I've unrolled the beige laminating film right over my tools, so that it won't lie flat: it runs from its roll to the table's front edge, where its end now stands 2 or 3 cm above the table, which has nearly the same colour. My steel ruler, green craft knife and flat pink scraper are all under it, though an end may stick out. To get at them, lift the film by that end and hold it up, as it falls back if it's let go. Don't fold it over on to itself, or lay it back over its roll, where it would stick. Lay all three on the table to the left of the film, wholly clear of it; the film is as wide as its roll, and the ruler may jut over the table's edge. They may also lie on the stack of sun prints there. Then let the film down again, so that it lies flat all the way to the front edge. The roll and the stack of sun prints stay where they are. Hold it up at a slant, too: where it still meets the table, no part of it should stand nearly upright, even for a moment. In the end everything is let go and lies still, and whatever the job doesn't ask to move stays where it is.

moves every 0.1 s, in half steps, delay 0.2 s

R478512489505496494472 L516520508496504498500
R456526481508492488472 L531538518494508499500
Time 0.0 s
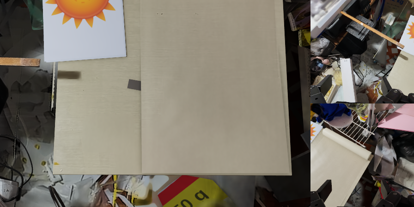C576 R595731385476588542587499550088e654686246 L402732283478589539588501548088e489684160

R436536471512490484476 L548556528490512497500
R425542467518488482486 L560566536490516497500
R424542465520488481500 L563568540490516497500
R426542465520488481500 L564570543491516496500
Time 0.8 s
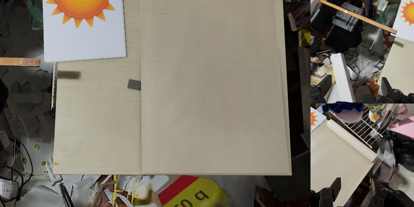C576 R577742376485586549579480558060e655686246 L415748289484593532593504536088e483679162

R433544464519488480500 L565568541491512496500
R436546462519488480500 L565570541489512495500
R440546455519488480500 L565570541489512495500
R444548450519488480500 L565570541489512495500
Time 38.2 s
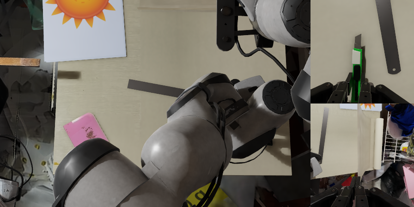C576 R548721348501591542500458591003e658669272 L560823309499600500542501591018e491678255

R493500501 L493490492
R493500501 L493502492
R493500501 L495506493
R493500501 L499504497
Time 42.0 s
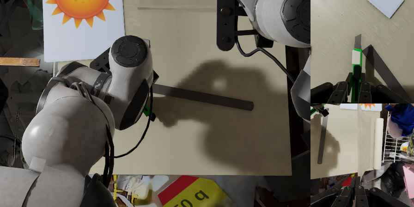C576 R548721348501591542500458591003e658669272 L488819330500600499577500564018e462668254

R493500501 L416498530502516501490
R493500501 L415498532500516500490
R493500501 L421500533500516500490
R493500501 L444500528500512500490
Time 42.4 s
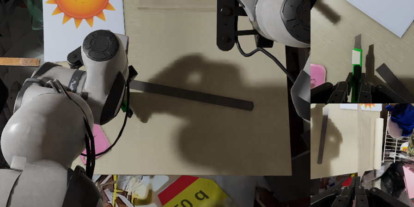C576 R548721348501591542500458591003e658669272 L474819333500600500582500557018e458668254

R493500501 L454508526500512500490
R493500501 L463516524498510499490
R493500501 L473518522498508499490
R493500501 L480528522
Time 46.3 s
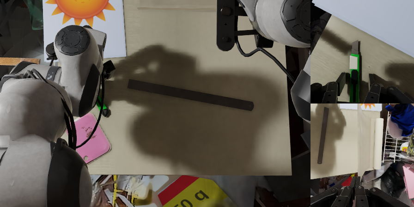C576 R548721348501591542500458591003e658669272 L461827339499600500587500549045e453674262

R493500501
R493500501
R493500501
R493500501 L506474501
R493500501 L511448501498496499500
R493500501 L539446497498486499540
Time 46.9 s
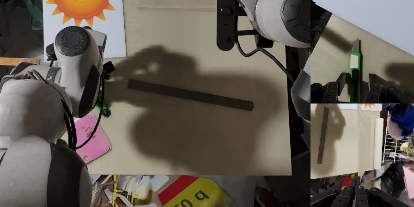C576 R548721348501591542500458591003e658669272 L461827338499600500587500549045e453673261

R493500501 L567454491498474499540
R493500501 L592472485497466496539
R493500501 L605488481497464496530
R495500502 L607498482496462496521
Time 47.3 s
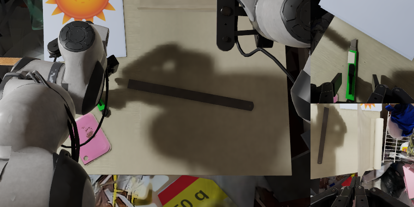C576 R548721348501591542500458591003e658669272 L465820339499600501583500555063e455671258

R493500501 L604502484495460497511
R493500501 L600502487496458498500
R495500502 L598502491496458498500
R493500501 L598502495496458498500
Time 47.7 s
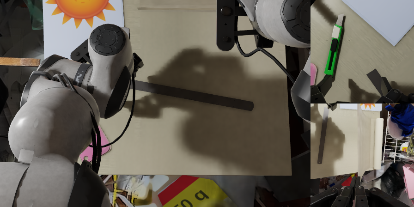C576 R548721348501591542500458591003e658669272 L480819337499600501572500569088e460670256

R493500501 L598502500496458498500
R495500502 L597502501496458498500
R495500502 L598506504496458498500
R495500502 L598510504495458497500
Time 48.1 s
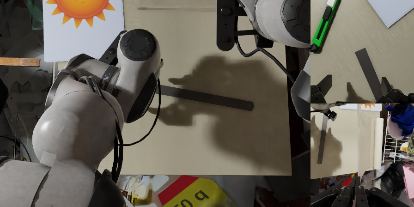C576 R548721348501591542500458591003e658669272 L495818334499600502557499582088e466670256

R495500502 L600514505494458499500
R495498502 L602518506494458499500
R495498502 L597518508496462500500
R495498502 L573520510496470500500
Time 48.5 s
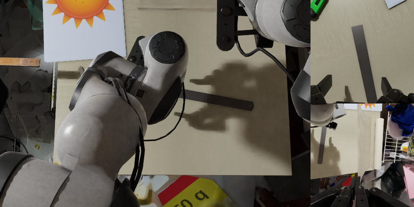C576 R548721348501591542500458591003e658669272 L509817333500600502539498592088e471671255

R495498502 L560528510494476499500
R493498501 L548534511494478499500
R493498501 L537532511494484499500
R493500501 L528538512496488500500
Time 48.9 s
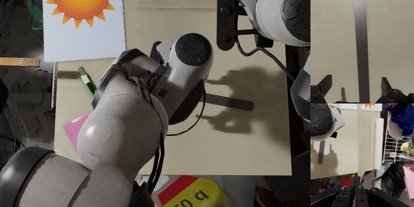C576 R548721348501591542500458591003e657669272 L520818332500600502526498597088e476673256

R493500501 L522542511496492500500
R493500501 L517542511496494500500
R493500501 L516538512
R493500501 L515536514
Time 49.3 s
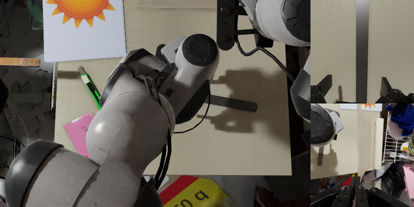C576 R548721348501591542501458591003e657669272 L523821332499600501521499598088e478675258

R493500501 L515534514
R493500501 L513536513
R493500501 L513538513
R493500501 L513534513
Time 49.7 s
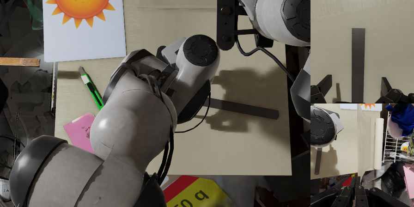C576 R548721348501591542501458591003e657669272 L523824332499600500521500598088e479676260

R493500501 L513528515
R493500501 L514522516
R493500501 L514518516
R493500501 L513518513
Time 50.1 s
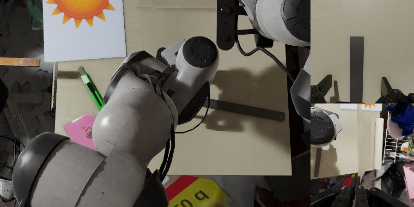C576 R548721348501591542501458591003e657669272 L523826332499600500520501598088e480677261

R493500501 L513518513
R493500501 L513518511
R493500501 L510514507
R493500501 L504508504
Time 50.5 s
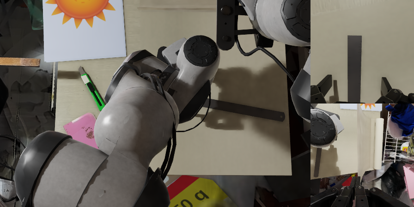C576 R548721348501591542501458591003e657669272 L523827333499600500520500598088e480678262

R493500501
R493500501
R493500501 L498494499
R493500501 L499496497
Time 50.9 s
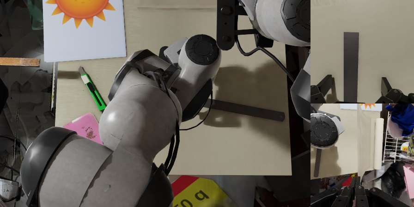C576 R548721348501591542501458591003e657669272 L525829334500600499519501598088e481680263

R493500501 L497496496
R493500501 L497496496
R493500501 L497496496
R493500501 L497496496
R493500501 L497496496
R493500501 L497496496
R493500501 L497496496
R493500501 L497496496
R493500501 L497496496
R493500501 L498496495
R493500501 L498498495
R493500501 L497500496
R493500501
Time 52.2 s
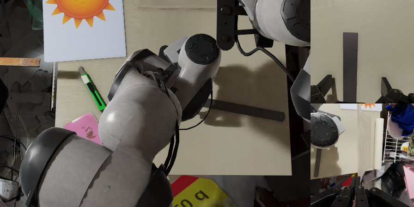C576 R548721348501591542501458591003e657669272 L525828334500600500519500598088e481680263

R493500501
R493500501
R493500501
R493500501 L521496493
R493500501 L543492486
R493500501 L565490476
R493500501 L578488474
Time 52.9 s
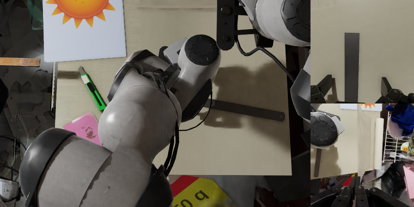C576 R548721348501591542501458591003e657669272 L525828333500600500520500598088e482679263

R493500501 L563492480
R493500501 L554496485
R493500501 L545500491499494502500
R493500501 L539502493499494502500
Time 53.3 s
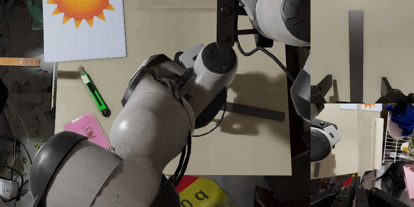C576 R548721348501591542501458591003e657669272 L534827329500600500522500598088e484679261

R493500501 L538504494499494502500
R493500501 L532506498497494501500
R493500501 L530510499496494503500
R493500501 L527512500496494503500
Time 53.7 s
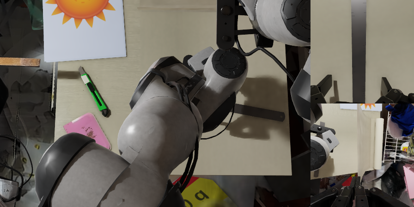C576 R548721348501591542501458591003e657669272 L539826327501600501522499598088e486679260

R493500501 L529516501498494504500
R493500501 L531518500499494502500
R493500501 L529520501499494502500
R493500501 L523520503499494502500
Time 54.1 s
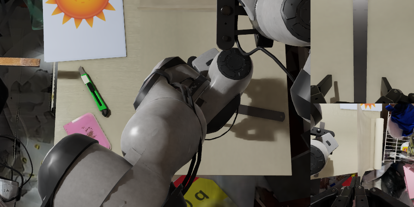C576 R548721348501591542501458591003e657669272 L541826326501600500522499598088e487679259

R493500501 L519518507499494502500
R493500501 L515518510499494502500
R493500501 L514516512499494502500
R493500501 L514516512499494502500
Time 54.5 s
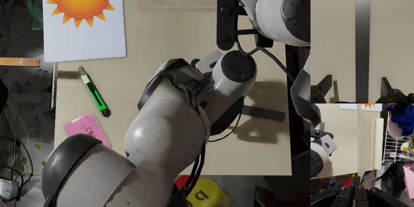C576 R548721348501591542501458591003e657669272 L543826325501600500522500598088e488680259

R493500501 L513516511499494502500
R493500501 L512516508
R493500501 L509512504
R493500501 L505506503
R493500501
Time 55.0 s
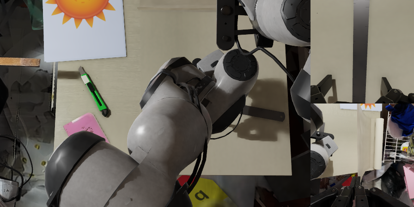C576 R548721348501591542501458591003e657669272 L544828326501600500519500598088e489681260

R493500501 L497496501
R493500501 L496494500
R495500502 L494496499
R495500502 L495496497
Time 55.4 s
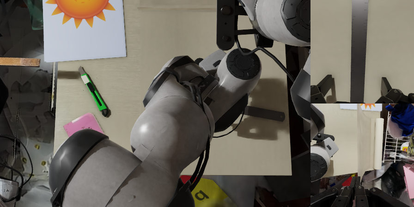C576 R548721348501591542501458591003e657669272 L545829326500600500519500598088e490682261

R495500502 L495496497
R493500501 L495496497
R495500502 L495496497
R495500502 L495496497
R493500501 L495496497
R495500502 L495496497
R495500502 L496496498
R495500502 L497496496
R495500502 L497498496
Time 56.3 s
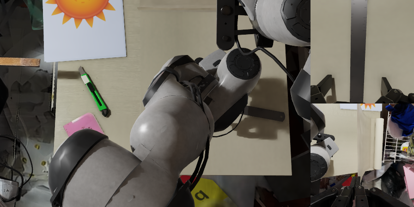C576 R548721348501591542501458591003e657669272 L545829327500600500519500598088e489682261

R495500502 L499498497
R495500502
R495500502
R495500502
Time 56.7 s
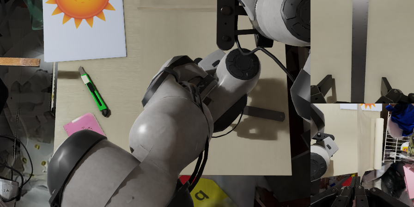C576 R548721348501591542501458591003e657669272 L544828326500600500519500598088e489682261

R495500502
R495500502 L503502499500500500482
R495500502 L502504501500500500482
R495500502 L502504501500500500460
R495500502 L500504500500500500460
